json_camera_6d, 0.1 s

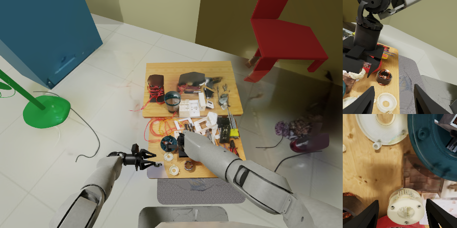R 75 234 1044, 1 51 86, -2 -86 51, 56. L -93 241 901, 100 -1 -1, 0 63 -77, 47. Base. Camera 1059, -1 -50 -86
{"right": {"position": [0.075, 0.234, 1.044], "rotation": [-1.000, 0.021, -0.003, -0.020, -0.862, 0.507], "gripper": 0.056}, "left": {"position": [-0.093, 0.241, 0.901], "rotation": [-0.008, -0.774, -0.633, -0.001, 0.633, -0.774], "gripper": 0.047}, "base": [0.000, 0.000, 0.000]}

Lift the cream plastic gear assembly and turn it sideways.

{"right": {"position": [0.075, 0.238, 1.047], "rotation": [-1.000, 0.020, -0.001, -0.018, -0.860, 0.509], "gripper": 0.051}, "left": {"position": [-0.093, 0.241, 0.901], "rotation": [-0.009, -0.774, -0.633, -0.001, 0.633, -0.774], "gripper": 0.048}, "base": [0.000, 0.000, 0.000]}
